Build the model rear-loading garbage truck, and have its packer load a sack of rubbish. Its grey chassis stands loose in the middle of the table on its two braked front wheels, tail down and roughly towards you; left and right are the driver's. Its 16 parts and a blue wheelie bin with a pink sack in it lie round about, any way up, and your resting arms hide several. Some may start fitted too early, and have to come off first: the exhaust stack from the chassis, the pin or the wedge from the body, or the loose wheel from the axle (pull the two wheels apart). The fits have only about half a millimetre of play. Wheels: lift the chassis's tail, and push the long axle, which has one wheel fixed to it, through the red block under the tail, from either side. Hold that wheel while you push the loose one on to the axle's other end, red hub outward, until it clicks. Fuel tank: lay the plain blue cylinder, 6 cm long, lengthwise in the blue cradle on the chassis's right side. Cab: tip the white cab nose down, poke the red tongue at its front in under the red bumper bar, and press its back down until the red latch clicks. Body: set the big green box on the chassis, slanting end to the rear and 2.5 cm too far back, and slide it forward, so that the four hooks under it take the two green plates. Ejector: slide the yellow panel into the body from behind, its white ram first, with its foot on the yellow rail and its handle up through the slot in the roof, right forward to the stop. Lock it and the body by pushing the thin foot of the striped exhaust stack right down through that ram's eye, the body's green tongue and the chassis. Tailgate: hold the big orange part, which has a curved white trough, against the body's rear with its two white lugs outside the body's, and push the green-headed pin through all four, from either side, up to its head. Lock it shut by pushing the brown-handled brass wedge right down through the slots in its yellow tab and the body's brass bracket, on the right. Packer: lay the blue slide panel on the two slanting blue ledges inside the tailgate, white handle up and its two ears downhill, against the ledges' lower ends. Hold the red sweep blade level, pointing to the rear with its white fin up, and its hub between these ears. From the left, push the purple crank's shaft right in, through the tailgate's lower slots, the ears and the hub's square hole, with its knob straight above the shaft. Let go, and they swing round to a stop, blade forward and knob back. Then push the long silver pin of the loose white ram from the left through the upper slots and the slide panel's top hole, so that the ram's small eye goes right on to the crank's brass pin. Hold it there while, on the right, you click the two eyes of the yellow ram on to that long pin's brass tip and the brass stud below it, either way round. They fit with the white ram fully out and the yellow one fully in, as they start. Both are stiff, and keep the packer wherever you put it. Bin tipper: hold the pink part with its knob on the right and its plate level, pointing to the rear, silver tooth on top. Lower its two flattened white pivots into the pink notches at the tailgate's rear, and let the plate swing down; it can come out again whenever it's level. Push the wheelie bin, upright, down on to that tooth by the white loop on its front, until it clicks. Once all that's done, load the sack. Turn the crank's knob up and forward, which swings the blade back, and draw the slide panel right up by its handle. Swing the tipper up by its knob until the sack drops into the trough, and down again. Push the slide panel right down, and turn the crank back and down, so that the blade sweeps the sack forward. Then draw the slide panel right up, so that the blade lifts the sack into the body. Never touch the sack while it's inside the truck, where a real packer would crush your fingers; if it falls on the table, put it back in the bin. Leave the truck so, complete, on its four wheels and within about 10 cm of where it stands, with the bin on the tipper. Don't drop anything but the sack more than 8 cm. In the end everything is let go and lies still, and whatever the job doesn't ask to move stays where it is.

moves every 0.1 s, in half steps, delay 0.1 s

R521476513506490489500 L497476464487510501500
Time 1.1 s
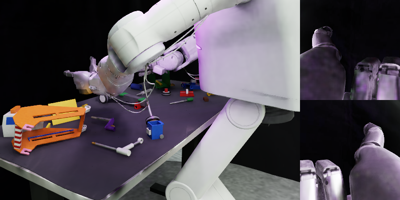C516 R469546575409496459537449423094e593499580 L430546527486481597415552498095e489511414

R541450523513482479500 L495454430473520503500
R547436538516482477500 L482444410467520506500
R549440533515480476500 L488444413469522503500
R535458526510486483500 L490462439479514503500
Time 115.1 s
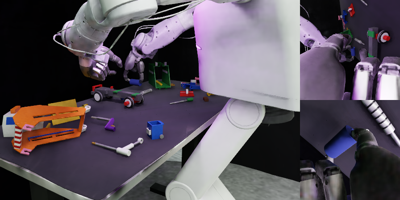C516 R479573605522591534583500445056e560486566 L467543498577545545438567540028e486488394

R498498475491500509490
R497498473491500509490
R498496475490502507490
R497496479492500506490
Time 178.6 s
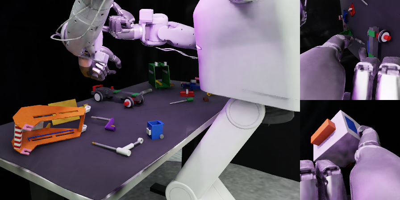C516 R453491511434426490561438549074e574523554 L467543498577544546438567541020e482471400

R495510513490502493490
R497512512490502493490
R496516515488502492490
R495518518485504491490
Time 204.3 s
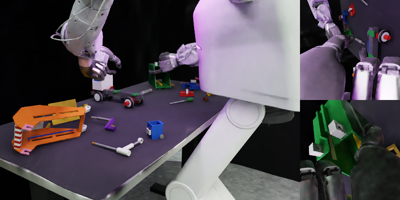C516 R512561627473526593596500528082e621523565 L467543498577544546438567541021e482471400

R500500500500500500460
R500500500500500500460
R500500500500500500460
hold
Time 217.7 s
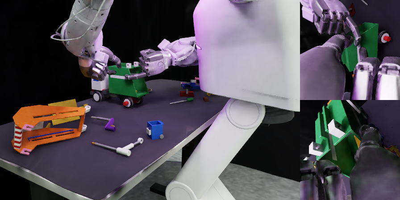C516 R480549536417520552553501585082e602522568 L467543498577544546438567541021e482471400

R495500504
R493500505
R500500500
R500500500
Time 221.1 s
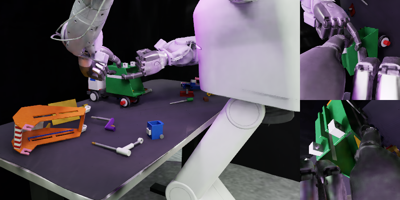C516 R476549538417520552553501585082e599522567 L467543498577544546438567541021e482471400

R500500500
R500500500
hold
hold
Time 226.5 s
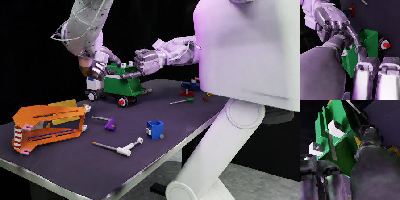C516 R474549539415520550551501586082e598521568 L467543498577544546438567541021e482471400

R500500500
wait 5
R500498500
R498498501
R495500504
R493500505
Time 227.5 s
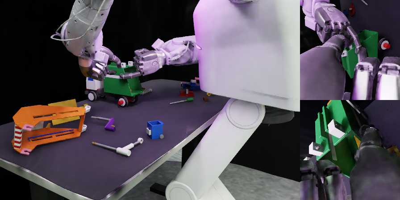C516 R474549540416520550551501586082e598521568 L467543498577544546438567541021e482471400

R495498502
R495498502
R493500503
R493500505
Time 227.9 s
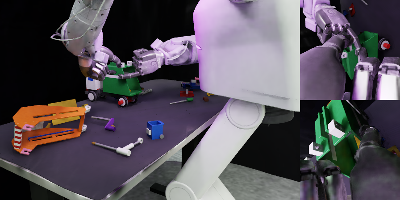C516 R472549541416520550551501586082e597521568 L467543498577544546438567541021e482471400

R495498502
R495500502
R495500502
R495498502
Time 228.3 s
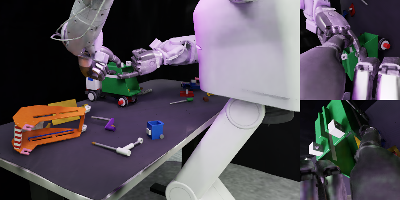C516 R471549541416520550551501586082e596521568 L467543498577544546438567541021e482471400

R495500504
R493500505
R493500503
R493498503
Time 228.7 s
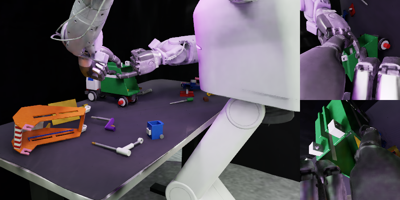C516 R470549542416520550551501586082e595520567 L467543498577544546438567541021e482471400

R495498502
hold
hold
hold
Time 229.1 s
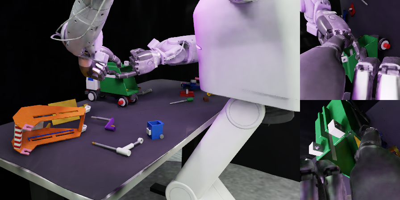C516 R470549542416520550551501586082e595520567 L467543498577544546438567541021e482471400

R500500500
hold
R502498499
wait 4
R500500500500500500514
R500500500500500500514
R500500500500500500514
hold
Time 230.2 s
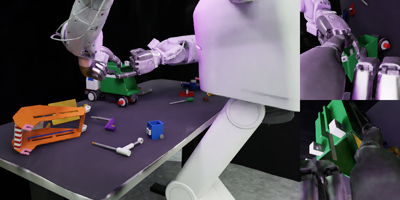C516 R470549542416520550551501586091e595520567 L467543498577544546438567541021e482471400

hold
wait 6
R507498497 L499510507502500505500
R514496492 L498518514505500511500
R516498491 L498522516504500514500
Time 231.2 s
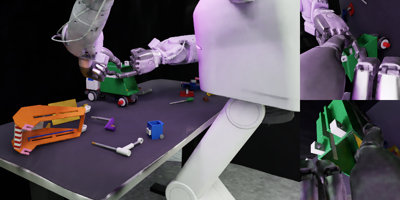C516 R471549541415520550551501586091e596520568 L467545500575546546435564542021e482472401

R516498491 L498522516504500514500
R515498494 L499518513505502511500
R518498492 L499516512504502509500
R521496488 L499516512504500509500
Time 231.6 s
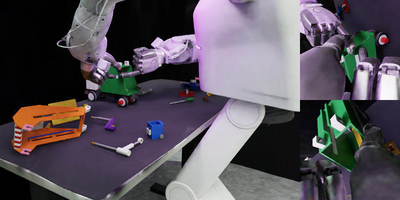C516 R474548540415520550551501586091e598520568 L466549502572551547431557544021e481473403

R523496488 L499518512504500509500
R525496487 L499518512504500509500
R525498487 L499516513504500509500
R525496487 L499516513504500509500
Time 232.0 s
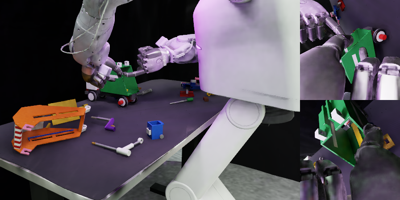C516 R479547536415520550551501586091e601520569 L466553505568555549426550545021e480475405

R517498490 L500512509503502507500
R518496492504500500500 L500512509503502507500
R522492490508502503500 L497516512503500512500
R525490491508502503500 L498520514503500512500
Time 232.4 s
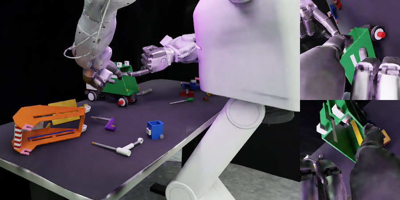C516 R483545534416517551551499586091e604520570 L465556508564558550423543547021e480477407

R524490489508502503500 L499520513505500511500
R525492491508502503500 L499520513505500511500
R520494491 L499516512504500509500
R511492500508502503500 L499516512504502509500
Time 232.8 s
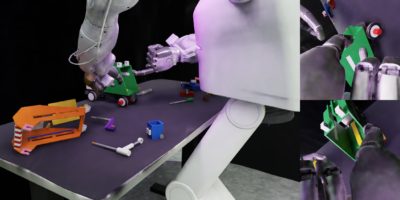C516 R488543532416513552552496585091e607520570 L465560510559561552420536548021e479479410

R506490504514502507500 L498520514505502511500
R504490505516502506500 L498522516506500513500
R504490505516504506500 L499524518504500514500
R503492503513504505500 L500520515503502512500
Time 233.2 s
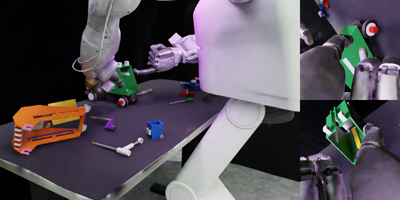C516 R489541533417503555555489583091e607519570 L464564514553565554417526550021e479481413

R502492504511502506500 L499518513505502511500
R501490506514502507500 L498522514506500513500
R501492506516502506500 L498524516506500513500
R501492506515502504500 L499522518506502513500
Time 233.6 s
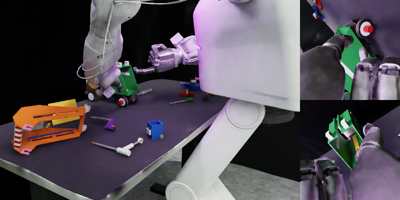C516 R490539534418494556556483581091e607519571 L464569517547567557416517551021e479484417

R501492506511502506500 L500518515505502511500
R501494506511502506500 L499520513505500511500
R501494506513502505500 L498522516506500513500
R501492506516502506500 L499522518504500514500
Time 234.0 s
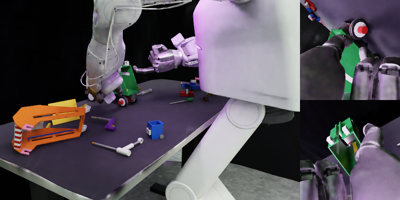C516 R490537535419485556558478578091e606519571 L463573520541569559415507552021e479488421

R501492506516502506500 L498522516504500514500
R501494506511502506500 L499520513505502511500
R500492509520500511500 L501512506
R501488513531500515500
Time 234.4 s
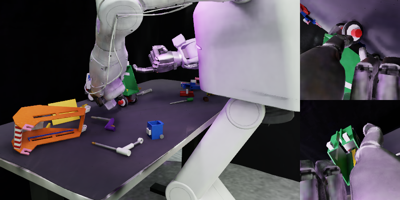C516 R490535537421473554561472574091e606518571 L463577522537571561415499552021e479491424

R502486514533502516500
R503486516535502515500
R501488517535500515500
R501490517533500516500
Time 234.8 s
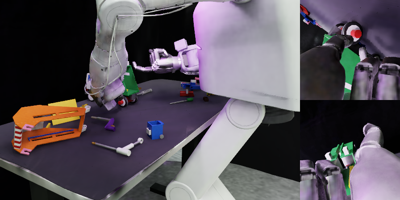C516 R490532540426450545565461565091e605517572 L463577522537571561415499552021e479492424

R502490514532498514500
R502490514532498514500
R500490515535498515500
R500490515535496515500
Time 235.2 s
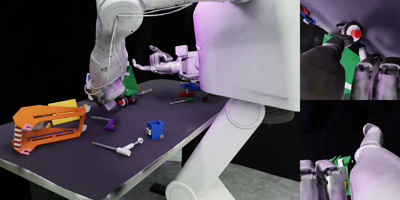C516 R490530543432433529569453555091e605516573 L463577522537571561415499552021e479492424

R503490516535496515500e508502499
R503492516534496513500e508504499
R502498514533496511500
R500492515532494514500
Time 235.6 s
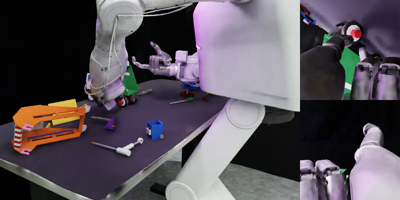C516 R491528547439421507573448544091e605515574 L463577522537571561415499552021e479492424

R500494515534494513500
R501494517534494513500
R503494516534492513500
R502496514535492511500
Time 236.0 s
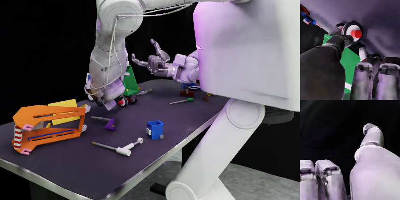C516 R491527550448416483576445534091e604513575 L463577522537571561415499552021e479492424

R500496515535492511500
R501496517535492511500
R500496515535490509500
R502498514535490509500
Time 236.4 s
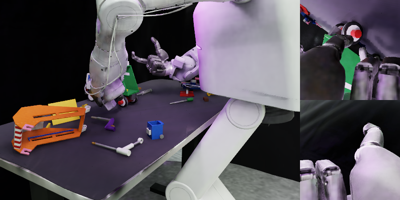C516 R491527553456421458578443525091e602510577 L463577522537571561415499552021e479492424

R503498516535490509500e495492504
R501498517536490506500
R500500515536490506500
R501498517536490506500
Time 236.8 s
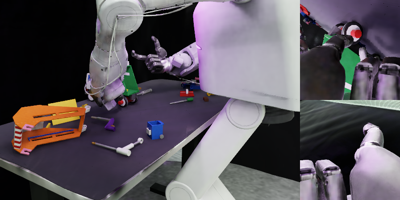C516 R492527557464433434580442515091e600507578 L463577522537571561415499552021e479492424

R500500515535490504500
R500500515535490504500
R500500509519494503500
R500500509516494502500
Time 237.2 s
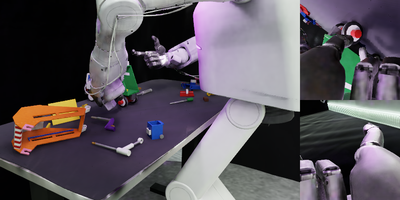C516 R492526559471448420581442508091e598504579 L463577522537571561415499552021e479492424

R502504510525492502500
R500500511522492501500
R500500509520494500500
R501502506520494500500
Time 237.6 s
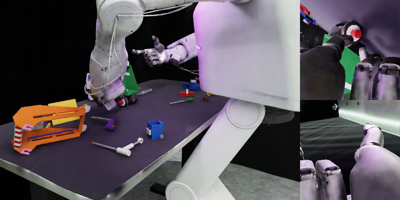C516 R492527561476462411581442503091e596501580 L463577522537571561415499552021e479492424

R501502508520494500500
R501502508515494500500
R501502506513496501500
R500502504515496500500
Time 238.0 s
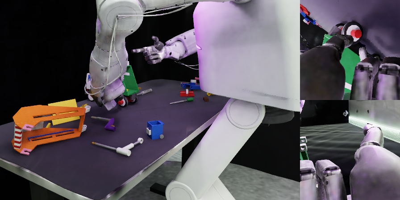C516 R493528563480474406581441499091e595499581 L463577522537571561415499552021e479492424

R499502507515496500500
R500502509514496498500
R501502506514496498500
R501502506515496500500
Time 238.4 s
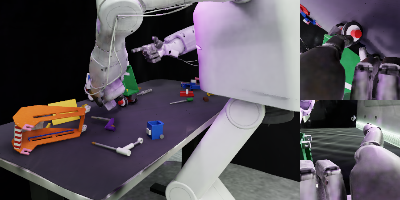C516 R493528564482485403581441495091e594497582 L463577522537571561415499552021e479492424

R501502506514496498500
R501502506513496499500
R501504506515494500500
R501502506514494498500
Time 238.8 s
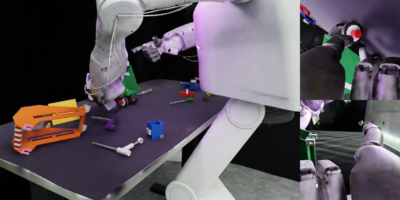C516 R493529566486496401580441491091e593495582 L463577522537571561415499552021e479492424

R499500503506498499500
hold
Re499490503
Re497490503
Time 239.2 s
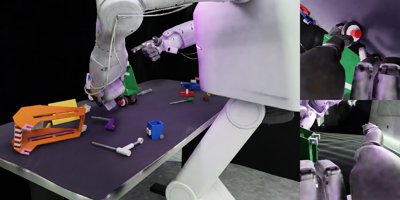C516 R493529566487498401580441490091e592494582 L463577522537571561415499552021e479492424

hold
hold
hold
hold
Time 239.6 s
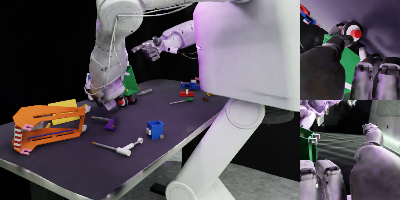C516 R493529566487499401580441490091e592493583 L463577522537571561415499552021e479492424

R501502508516496497500
R502508514531492495500
R501508517535490495500
R502512514536490493500
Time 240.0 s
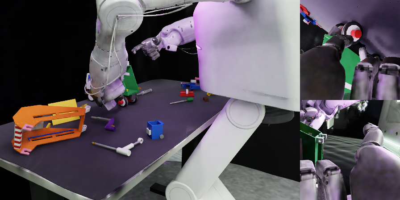C516 R493531568492517402579441483091e591490583 L463577522537571561415499552021e479492424

R502512514536492493500
R500514515536492493500
R501520508535492491500
R502522499531494491500
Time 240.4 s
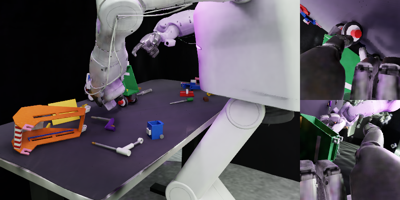C516 R493534571500543410577442472091e590485584 L463577522537571561415499552021e479492424

R502516499520496496500e495474502
R501512493508498499500e496480502
R498508486
R500510485
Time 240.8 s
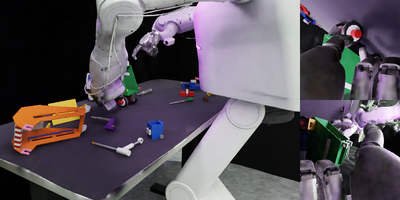C516 R493537569502551414576444468091e589481584 L463577522537571561415499552021e479492424

R501510487502500499500
R501510488
R502510490
R502508490
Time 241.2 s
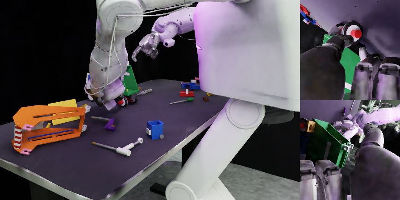C516 R493539567503552415576444468091e590482584 L463577522537571561415499552021e479492424

R500506491
R501506493502500499500
R501506493
R501506493
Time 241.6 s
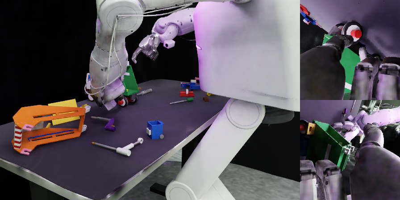C516 R494540565503553415576444468091e590482584 L463577522537571561415499552021e479492424

R502506495
R502506495
R500506496
R500504496
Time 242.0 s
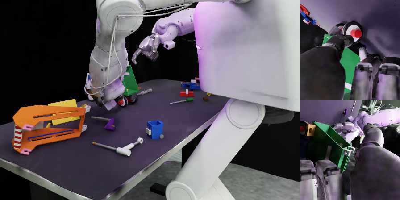C516 R494541564503553415576444468091e590482584 L463577522537571561415499552021e479492424

R501504493
R501506493502500499500
R502506495
R500504496
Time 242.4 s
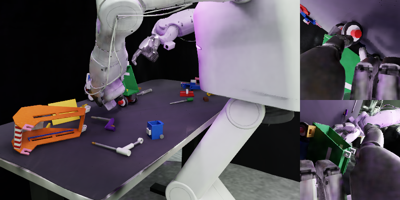C516 R494542562503553415576444467091e590483584 L463577522537571561415499552021e479492424

R500504496
R500504496
R501504497
hold
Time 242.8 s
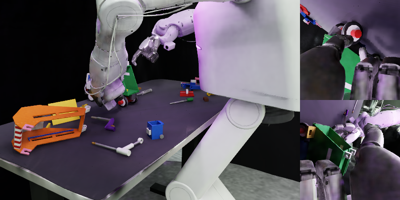C516 R494543562503553415576444467091e590483584 L463577522537571561415499552021e479492425

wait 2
L501502502
L503504503
L504504505
L504506505
L502504504
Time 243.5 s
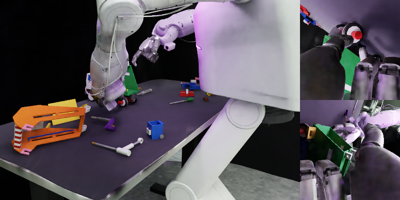C516 R494543562503553415576444467091e590483584 L464578523537571561415499553021e480492425

L502504504
L502506504
L504506505
L504504505
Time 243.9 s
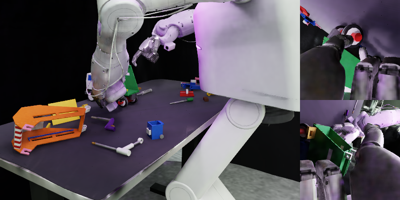C516 R494543562503553415576444467091e590483584 L464579524537571561415499553021e480493426

L502504504
L502506504
L502506504
L502504505
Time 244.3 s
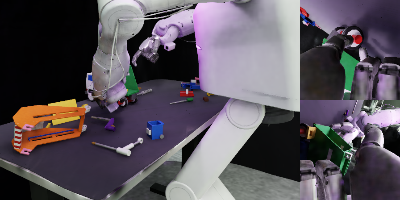C516 R494543562503553415576444467091e590483584 L465580525537571561415499552021e480494427

L502504505
L502504504
L503504503
L504506505
